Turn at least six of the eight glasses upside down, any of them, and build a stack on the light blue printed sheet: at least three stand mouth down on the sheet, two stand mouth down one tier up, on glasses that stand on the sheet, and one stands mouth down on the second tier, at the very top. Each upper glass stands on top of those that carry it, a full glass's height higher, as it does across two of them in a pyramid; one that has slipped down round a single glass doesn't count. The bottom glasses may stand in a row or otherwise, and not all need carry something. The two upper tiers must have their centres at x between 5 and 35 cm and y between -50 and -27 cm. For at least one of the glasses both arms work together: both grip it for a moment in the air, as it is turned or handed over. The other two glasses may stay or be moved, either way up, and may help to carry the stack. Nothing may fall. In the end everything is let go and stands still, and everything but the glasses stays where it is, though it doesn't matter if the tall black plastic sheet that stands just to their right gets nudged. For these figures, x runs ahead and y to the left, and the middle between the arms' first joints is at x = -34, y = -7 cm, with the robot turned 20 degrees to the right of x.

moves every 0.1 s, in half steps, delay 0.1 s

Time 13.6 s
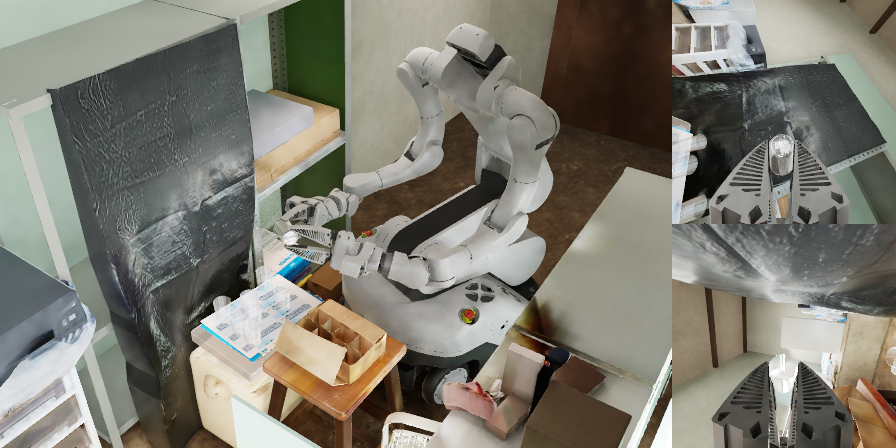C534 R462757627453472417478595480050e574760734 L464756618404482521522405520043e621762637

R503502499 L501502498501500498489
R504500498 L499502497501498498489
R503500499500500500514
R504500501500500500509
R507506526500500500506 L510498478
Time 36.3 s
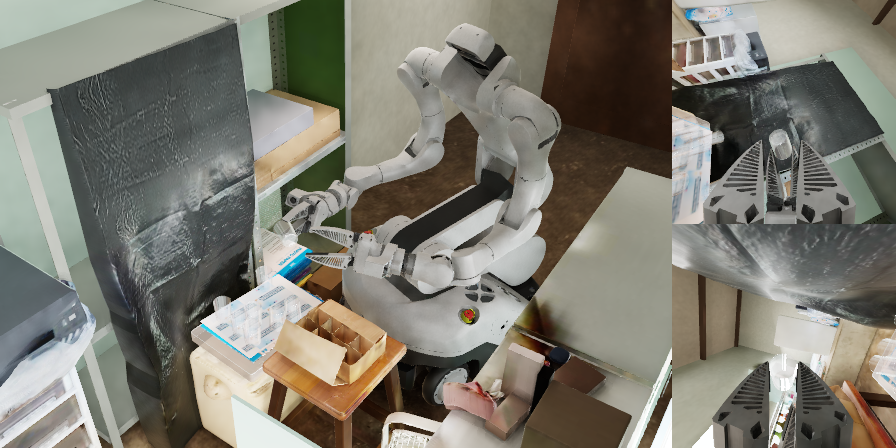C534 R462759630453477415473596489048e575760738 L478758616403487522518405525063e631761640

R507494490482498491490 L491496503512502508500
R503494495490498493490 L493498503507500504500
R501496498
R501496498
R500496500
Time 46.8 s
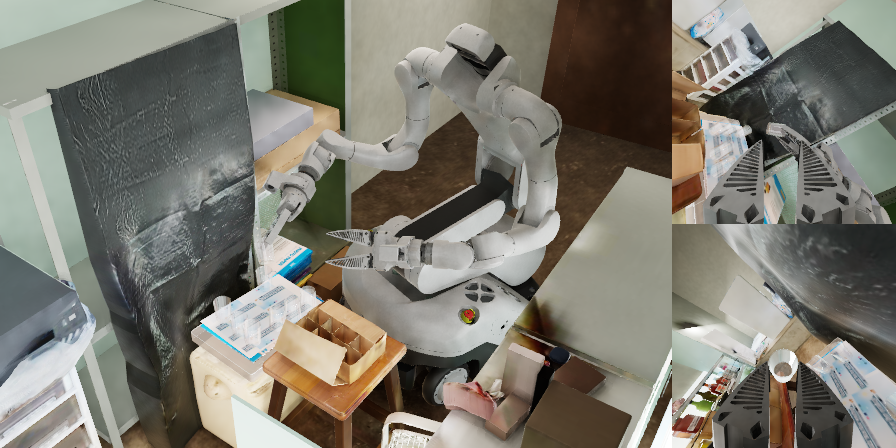C534 R450772634460530414459579547049e554762735 L490763616405511528506415552062e641758633

R536456515462500489490 L460478492525504512500
R535458509461500486490 L461480498527504513500e476498472
R533464498461500486490 L462486503529502515500e480496472
R527474489466500489490 L471496497524502511500
R521486487477500492490 L481498499516502508500
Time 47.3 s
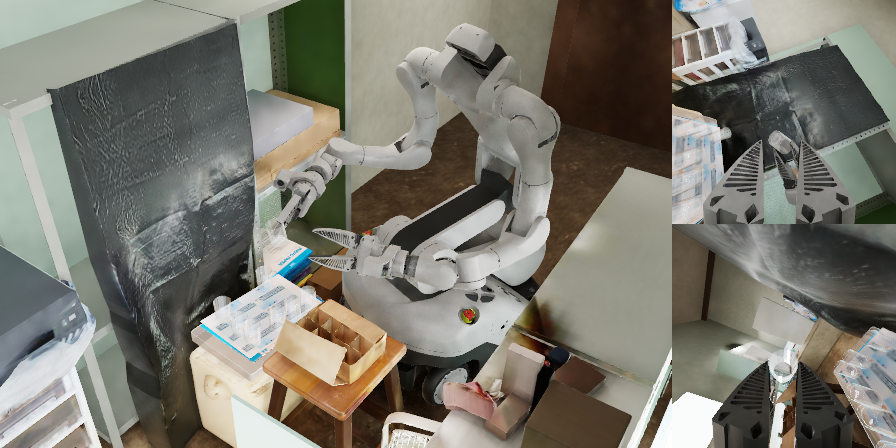C534 R458761635463503407467593516049e564762737 L480759615405494532516406531062e633759627

R514492486480500494490 L484494502514502507500
R512492482477500494490 L486494503516502508500
R510496485480500494490 L486494503516500508500
R508498488484500494490 L489496502513500506500
R505498489484500494490 L496496502507500504500e498498492
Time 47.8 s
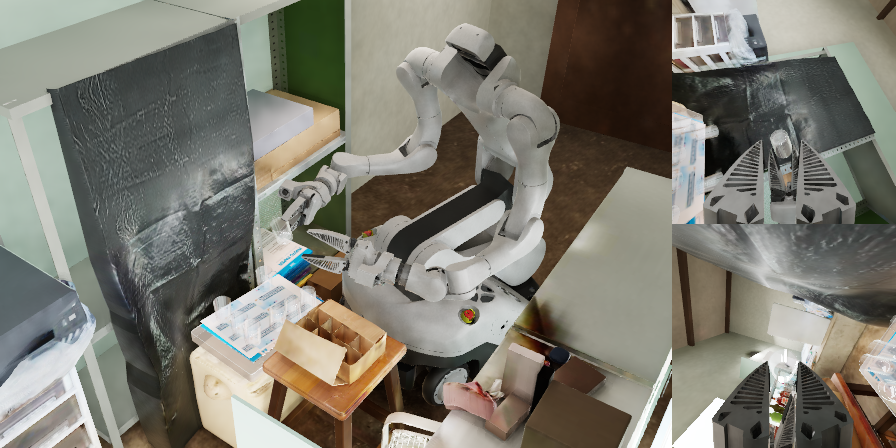C534 R461758631463488408472596498049e568761735 L476759615406485531522404518062e629759626

R505498489484500494490 L498494499e502496489
R503494488483500496490 L502498497
R502494487483500496490e494500498
R501494488483500496490e493502500
R498496496491500499490
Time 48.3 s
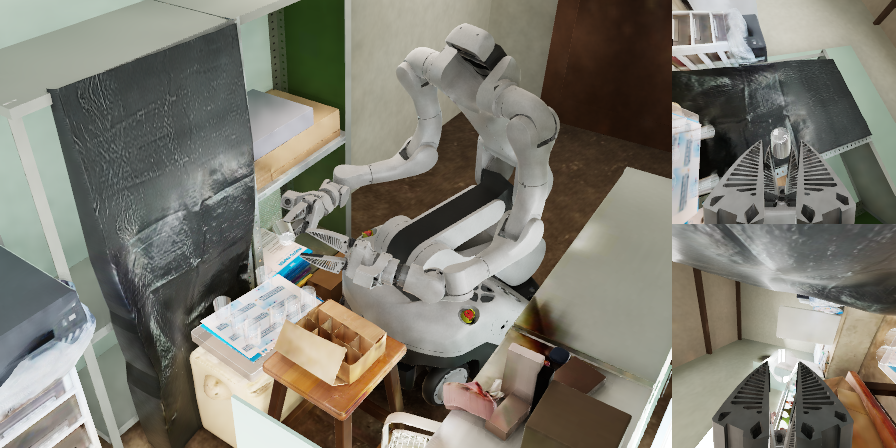C534 R463758628462477410476596485049e569761733 L476758615406483531523404517062e628759625

R498496499
R500492500
R500492500
R500494500
R500496500
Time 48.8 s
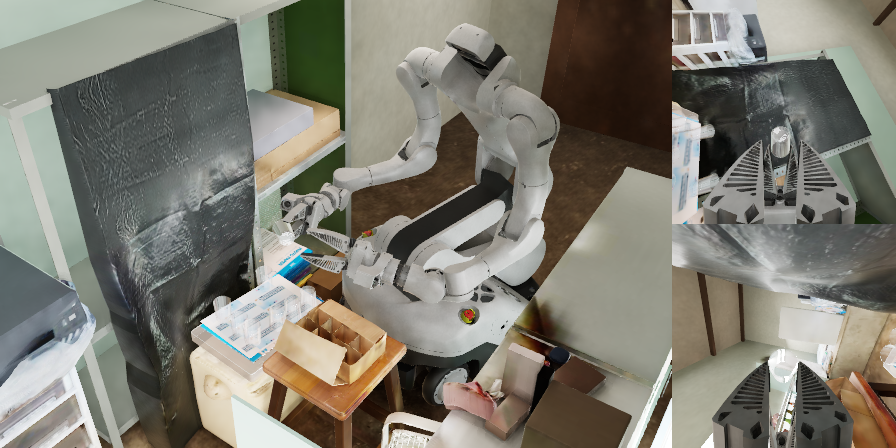C534 R463758628462475411476596483049e568761733 L476758615407482531523404517062e628759625

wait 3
L474496507
L448492513
L438490509
L443488505
L459492504
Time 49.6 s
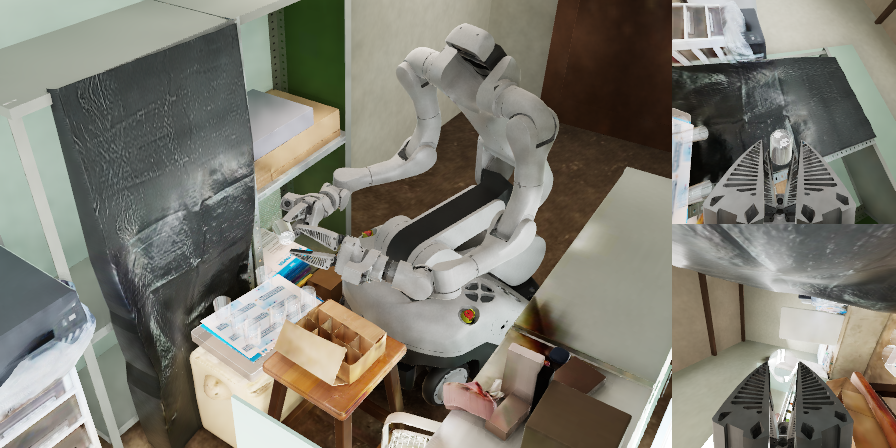C534 R463757628462474411476596483049e568761733 L467756618407482531524404516062e623760625

L474496502
L486500500498500499469
L493502500498500499469
L497504498498500499487
L498502499500500500491
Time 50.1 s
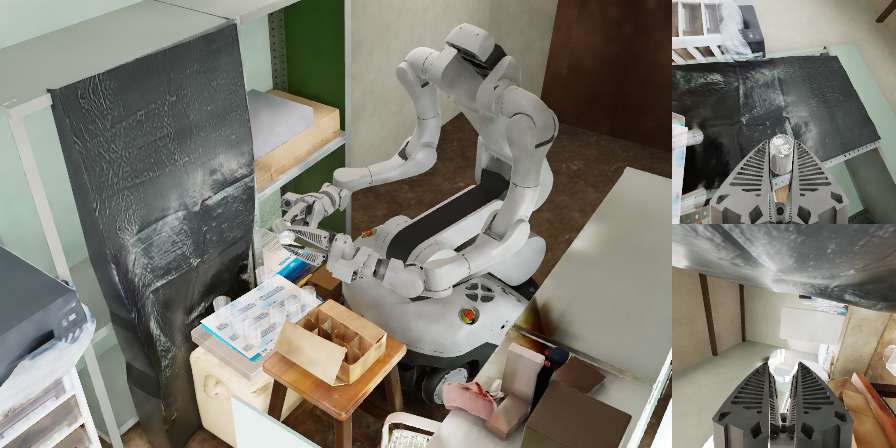C534 R463757628462474411476595482049e568761733 L463755618407482531524404516041e619759624

L498502499500500500491
L498502499498500499491
R500500500500500500514
R500502500500500500510
R504506529500500500507 L505498479
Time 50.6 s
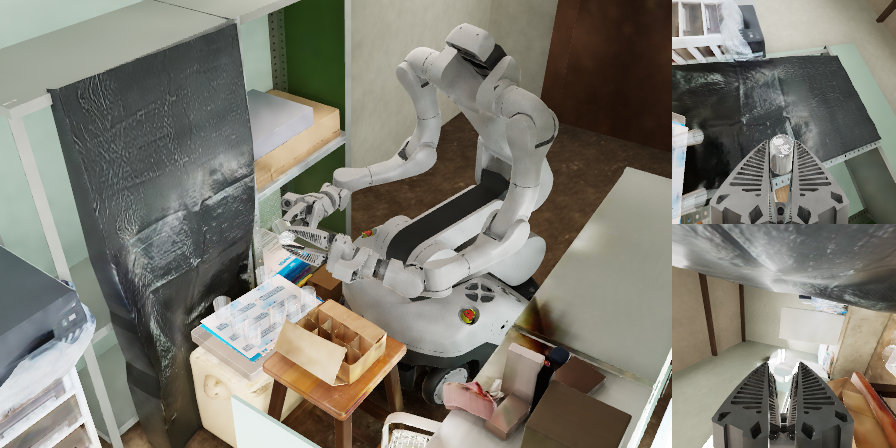C534 R463757628462474411476596482054e569761734 L463756618407482531524404517041e619759624

R508512556 L512494457
R506520562515506503500 L515498452487492494490
R507522551530512508500 L514500461475486488490
R505522549535514512500 L512516486470484484490
R500528553534514513500 L507534504470482484490
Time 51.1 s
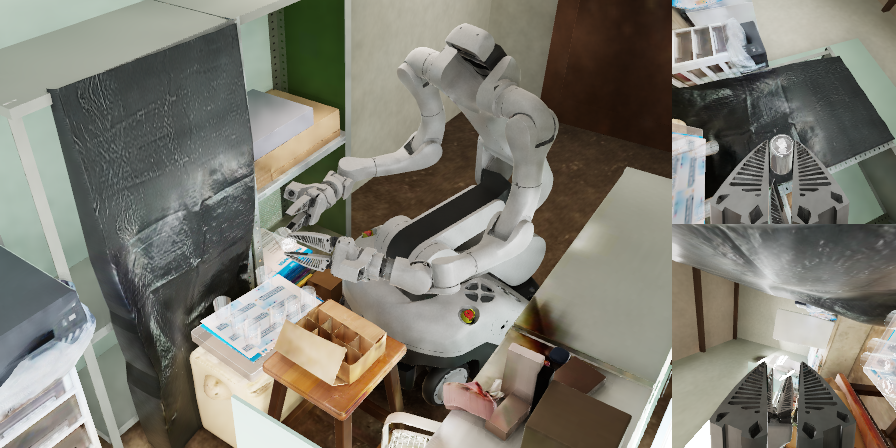C534 R464760638459484410471596496057e574760740 L465756610404492527516406530041e621759623

R496532553535514512500 L502540523471484483490
R493536553537512510500 L499538526472486481490
R493538550537510510500e524488543 L497538527472488481490
R493542550537510510500 L495538525471488483490
R490544547537508510500 L494540523471488483490
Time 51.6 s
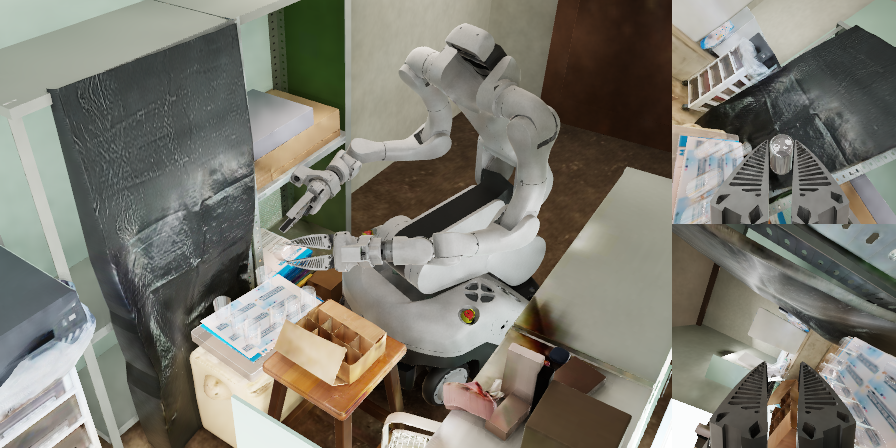C534 R462767650450507414462588529057e581758749 L464767615402514514496417556041e626761632

R487544544537508510500 L495540521472490481490
R487546542537506510500 L495542518472492481490
R488550535535504509500 L494540516472492481490
R489552531535502509500 L495542511472494481490
R489550527538502508500 L493542510472494481490
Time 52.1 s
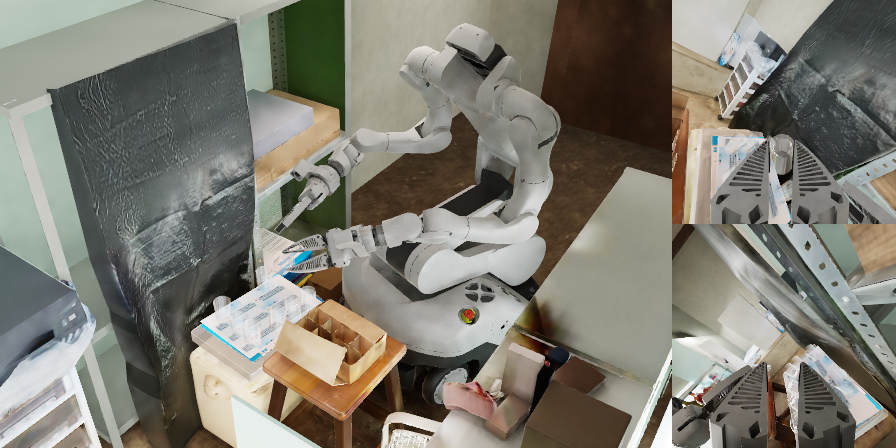C534 R458779660443528423458570557057e582757755 L462779620406533500478438575041e625762636

R488550521538502508500 L492538504471496483490
R486544514535500509500 L491536503471498483490
R484544513534498511500 L493540500469498482490
R483542510535496512500 L493538503470500480490
R484540506535496512500 L494536498470502480490
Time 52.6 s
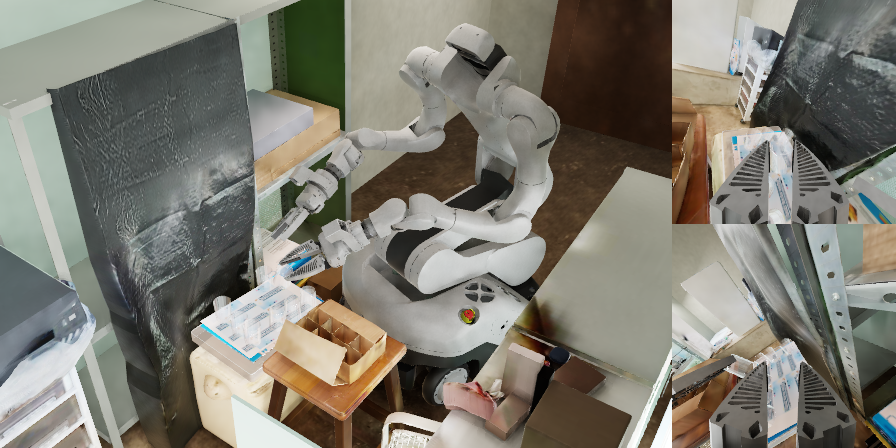C534 R454791665439547436453544576057e577758758 L460789622413547486467465588041e619761634

R486534503532496510500 L495528497472502484490
R491522503522498507500 L496520495482502491490
R492518502519498508500 L498518496484502492490
R492520502520496506500 L499518497481502489490
R492518502520496506500 L499514497483504489490
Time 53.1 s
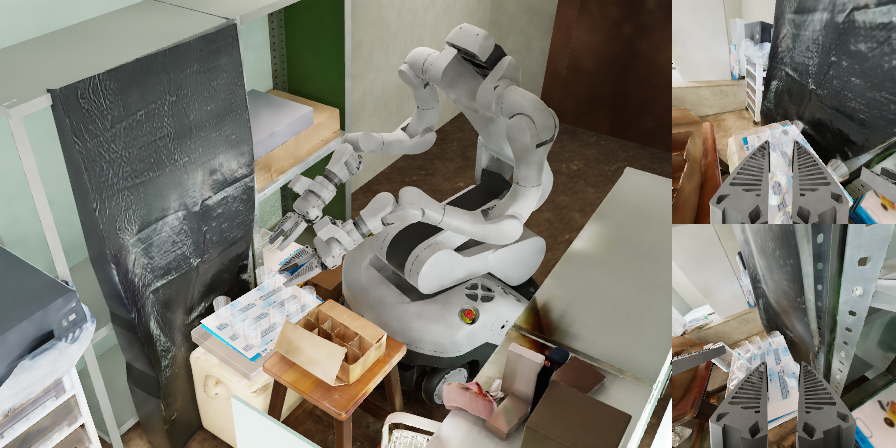C534 R452798666437555446448522583057e571759758 L459795622418553478467487593041e612761631

R492512502516498506500 L499510494487502491490
R494512501514498504500 L499510494491500496490e491500503
R494512501517496507500 L498512499495502497490
R494512501517496507500 L498512506497502498490
R493512503517496507500 L499510504495502497490
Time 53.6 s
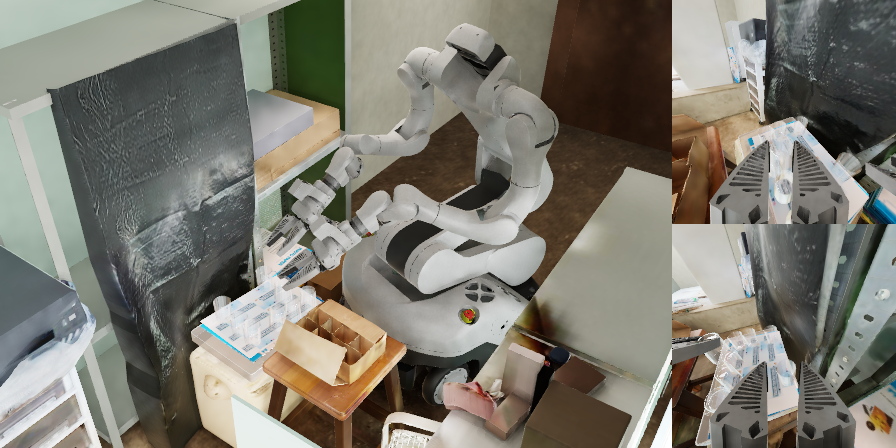C534 R450801665435559452445507583057e566760757 L459798621420555474468498595041e609760630

R496508502512498503500 L500506500
R496504502 L501502496
L501504498
L503504499
hold
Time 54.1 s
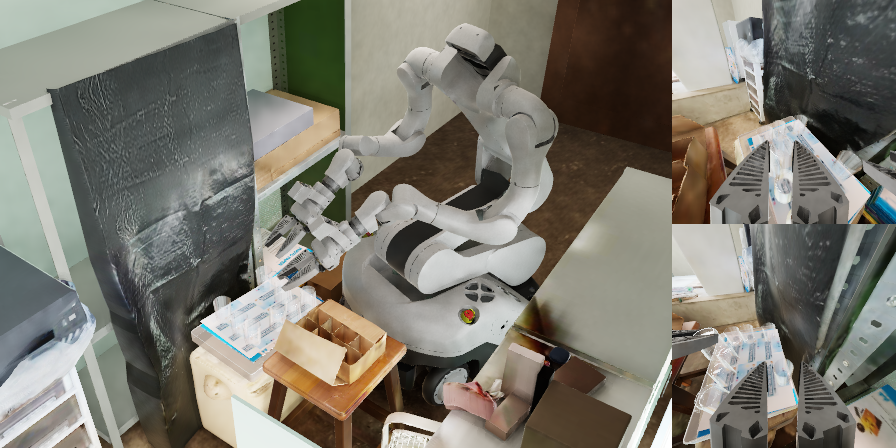C534 R450802666435561455444501583057e563760756 L459799622421555474468499595041e608760630

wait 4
R492516494 L501508498
R483532489 L501516498
R477544484 L502518501
R475550483 L501516503
R476548486 L501512503
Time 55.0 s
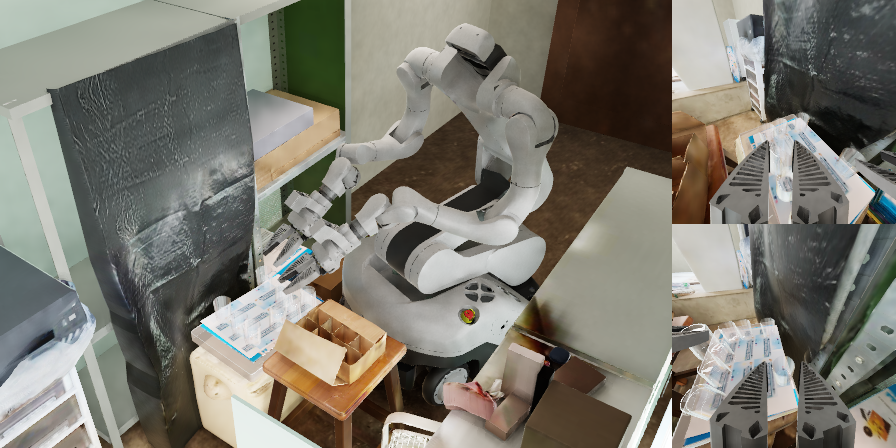C534 R447811664435562456444500583057e562761755 L459801621421555473468500595041e608760630

R476544486 L501510503
R477534487 L499506504
R481524489 L499504504
R488510492 L499502504502500501516
R493504496 L499502504502500501516
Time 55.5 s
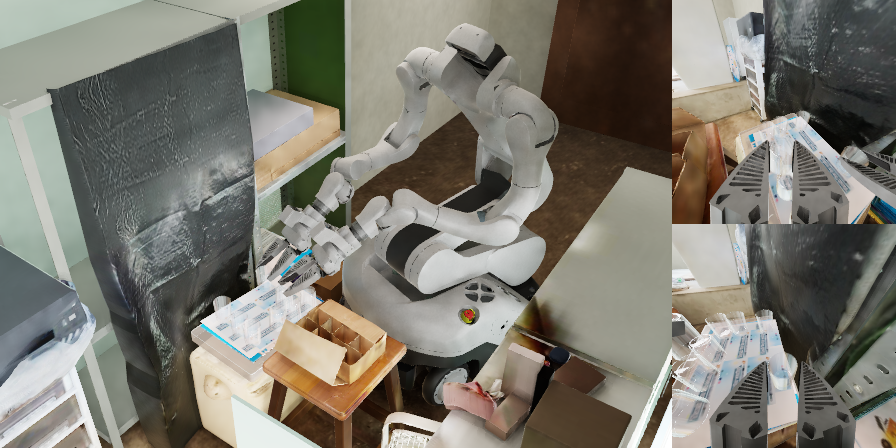C534 R442820661435562456444500583057e559761753 L459803621421555473468500595043e609760630

R498500496499498502481 L504490505500500500512
R498498496499498502481 L510478507
R498496499499500502488 L514468504508502506500
R498496499500500500488 L517468504516504508500
R500476500500500500488 L519470503520504509500
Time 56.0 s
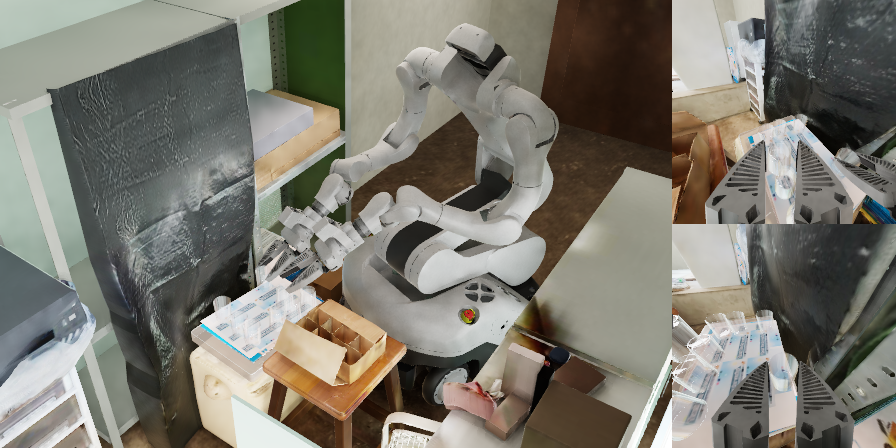C534 R442821660435561455444500583051e558761753 L461798621420554476469496595055e612760630

R500454500 L518470505524504511500
R497436501 L519472503523504513508
R498428499 L518472502523504513508
R497442498 L513480502516502508500
R499444497484500494490 L513478502516502508500
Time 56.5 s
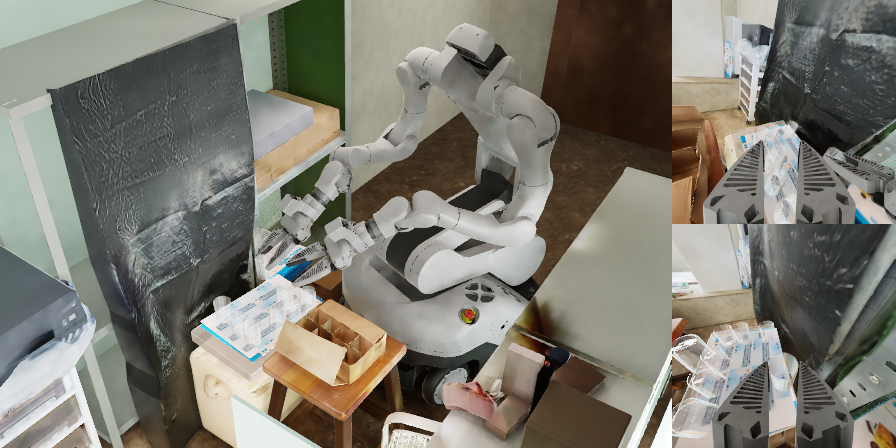C534 R442809660435561456444500583051e557761752 L465791622414550488473476593062e622761629

R503436495471500490490 L516470501523504513500
R511436491467498488490 L520466499524504514500
R517440485466498487490 L520466499525504512500
R517440482464498485490e522502486 L520466499525504512500
R519442479462498484490 L520468499524504514500
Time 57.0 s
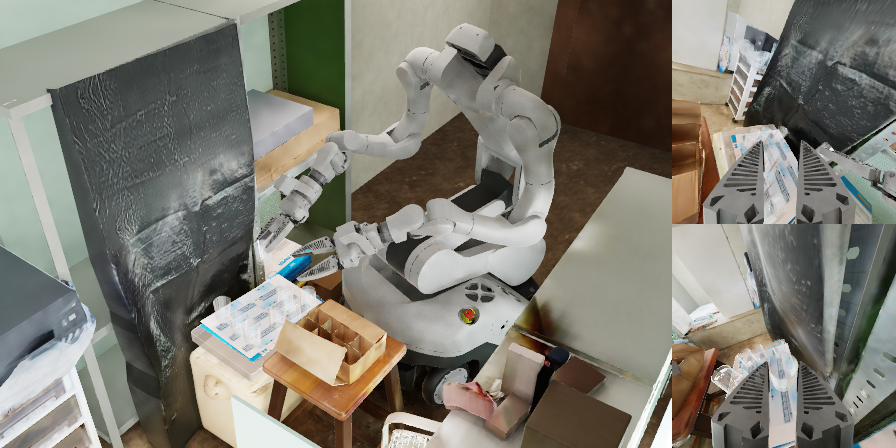C534 R443792658440553440444526579051e559761751 L469783621409542500479455587062e629760630

R522444474464500485490 L520468499524504514500
R523446472464500485490 L519466496525504512500
R523446472461498486490 L518466498525504512500
R521450473463500487490 L518470498525502512500e515500520
R521456473464500485490 L519474496525502512500e514500522
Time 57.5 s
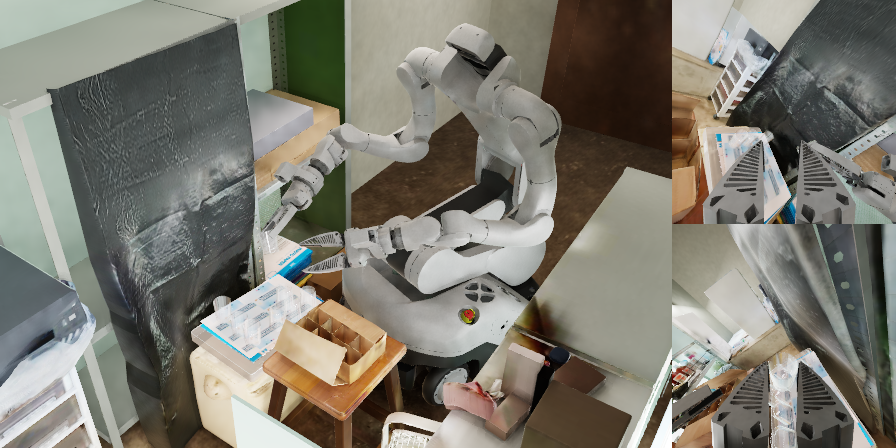C534 R449778650448538424448556564051e564762746 L474774619405529510488436576062e635760632

R521456473464500485490 L518472498527504513500
R518460473464500485490 L517474497527504513500
R519462472462500484490 L515474496525502512500
R519468472462500484490 L513474495525502512500
R518470473464500485490 L513474495525502512500
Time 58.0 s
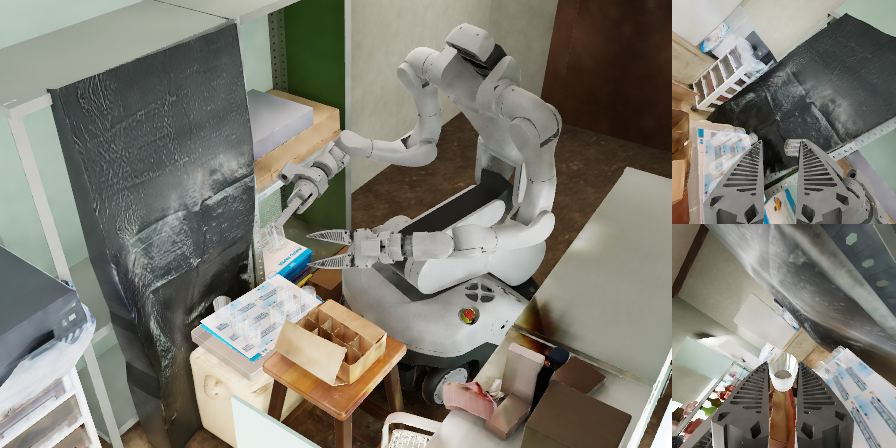C534 R454767641452517414456580541051e570761740 L478766618403515518499420559062e638760635

R519472472464500485490 L512476493525502512500
R520474470462500484490 L509474494526504515500
R518480473462500484490 L504476493526502515500
R514484476466500487490 L498476492523502513500
R507490486478500490490e505500503 L497482493516502508500
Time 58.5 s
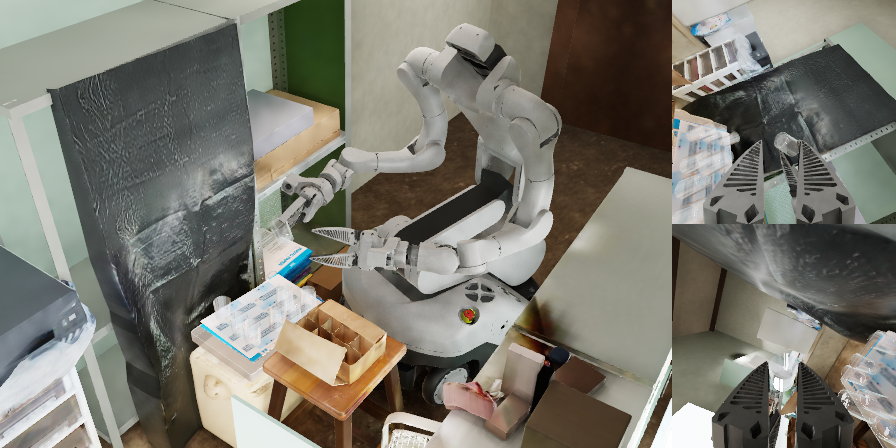C534 R459760634454495411466593512051e575760734 L480760617402499522510409540062e638760637

R505492489481500492490e501500510 L493488496514500507500
R506496492480500494490 L489490498513500509500
R507498490481500492490 L489490495513500509500
R503494492486500493490 L491490496510500507500
R503490492484500494490e497502505 L491492499512500508500
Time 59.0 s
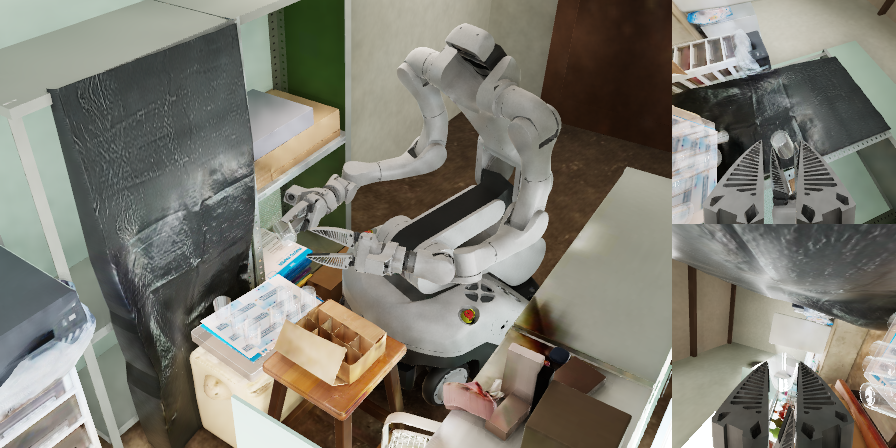C534 R461759630454483413473596496051e576759733 L479759616403491522515406530062e635761637

R503490492482500495490e494502508 L491492499513500509500
R499498494483500493490 L492494497512500508500
R500496493483500493490 L492492497512500508500
R499494494486500496490 L494492498510500507500
R498494499494502498490 L497494498505500503500
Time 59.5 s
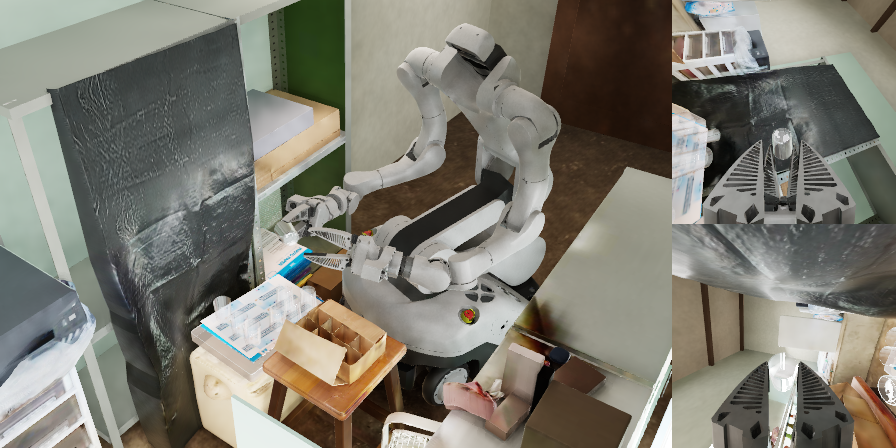C534 R463758627453474415478596482051e575760732 L477759617404484522520404520062e632761637

R496494502e498502511 L498492496
R498496503e497502512 L499492497
R497502505 L499494497
L499496497
hold
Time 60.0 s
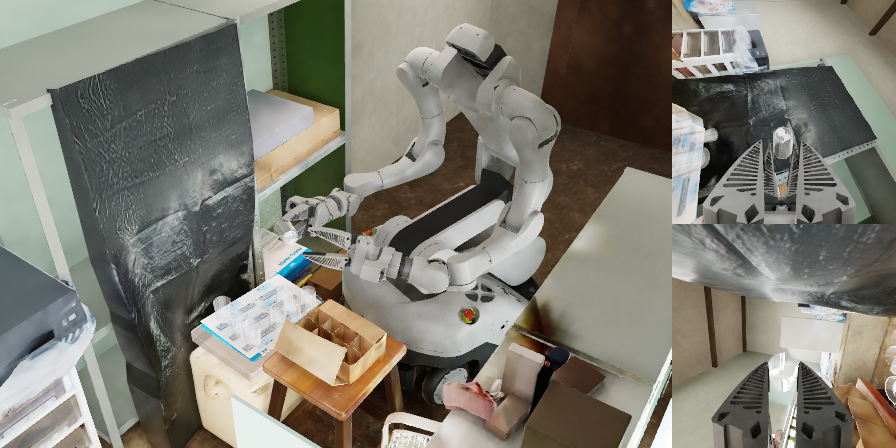C534 R462757627453472416478596480051e575760732 L477758617404483522521404519062e632761637

hold
hold
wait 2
L473494504
L447488510
L441488513
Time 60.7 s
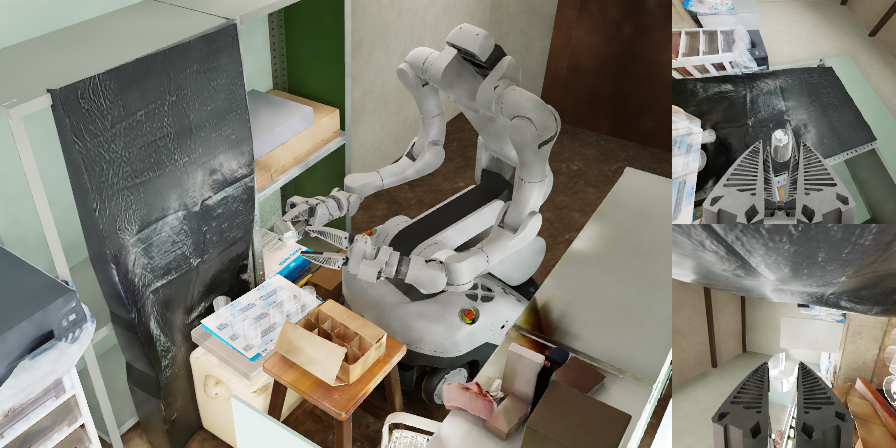C534 R462757627453472416478596481051e575760733 L474757617404483521521404519062e630761637

L446488509
Re496502514 L462494506
Re494502516 L475496505
L488502504498500499469
L494502501498500499469
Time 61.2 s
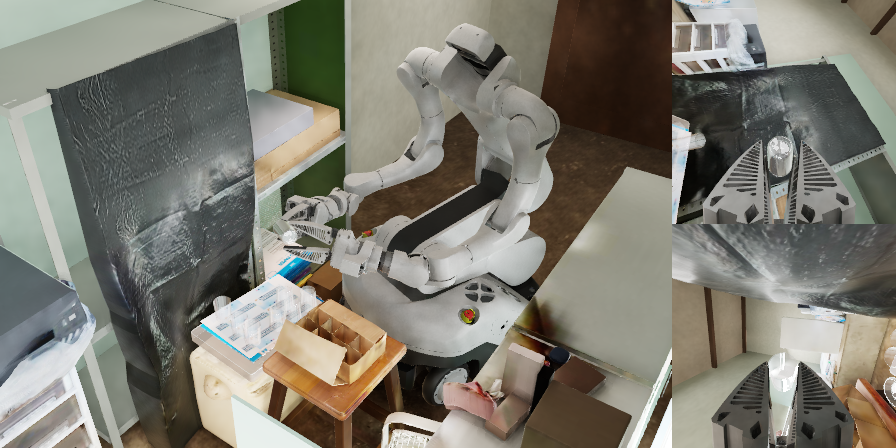C534 R462757628453472417478596480051e574760734 L464755619404482521522404519054e622762636

L497502501500500500487
L499500502500500500490
L499500502500500500490
L499498502500500500490
R503502499500498500514
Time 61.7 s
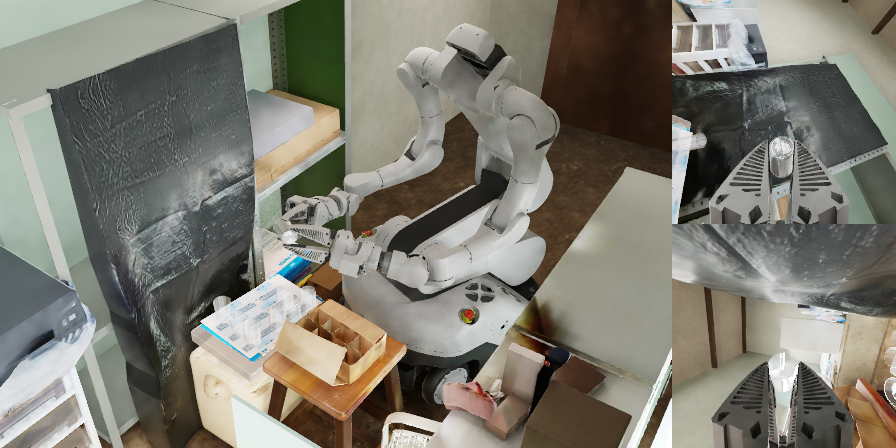C534 R462757628452472417478596481051e574760735 L464755619404483521521404519043e621762636

R503502502500498500508
R507506526500500500505 L508496481
R508510553 L517496461
R500518560516506506500 L523504458486494493490
R494522552529510510500 L526510469474488485490
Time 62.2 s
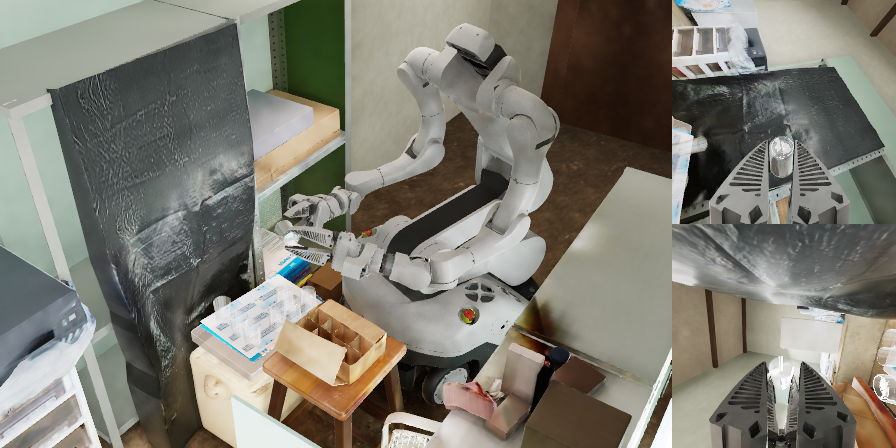C534 R463759633452474416478596482059e576760738 L465754614404484521521404520043e623762635

R480526540534512513500 L526522493469484482490
R467532531537512513500 L526534515468484479490
R455532520537512513500 L519538532471486478490
R451532513537510513500 L517538533470488480490
R447530503535510512500 L512540532472490481490
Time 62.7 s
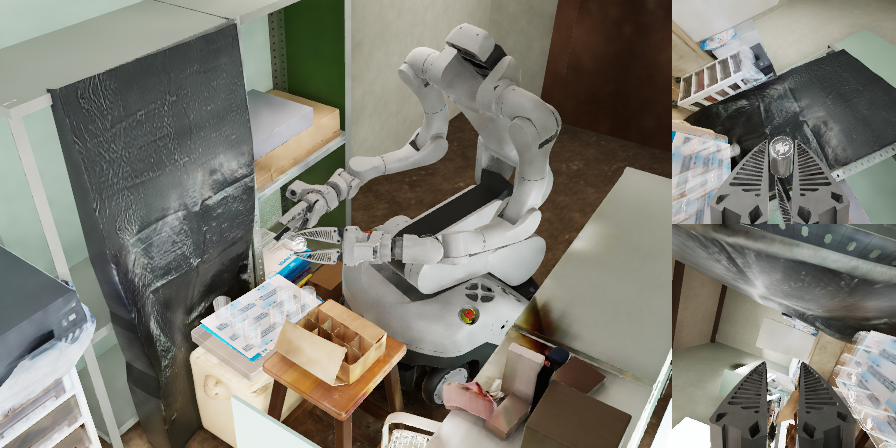C534 R457768641446496416469594516059e578759745 L470760616401504511501412547043e631762642

R445526496535508512500 L510542531473490479490
R447524489535506512500 L509546530471490478490
R448524484535504512500 L507546529471492478490
R450524481535502512500 L507548526471494478490
R450524481535502512500 L504548522471494478490
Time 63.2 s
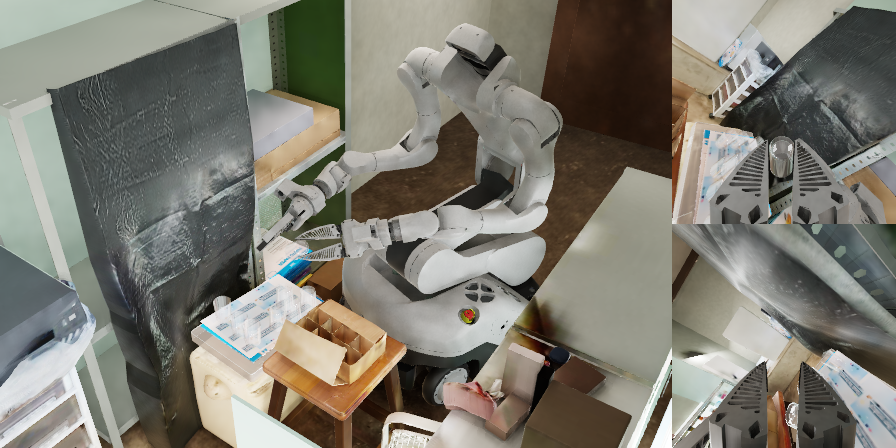C534 R444779639441519422463580547059e569761743 L471771625403524499482429568043e635761648

R452528482537502510500 L502550518471494478490
R452528482537500510500 L502550516471496478490
R453526480537498510500 L501548510471498478490
R455526482535498512500 L499548509471500478490
R457526481535496512500 L497548505470502477490
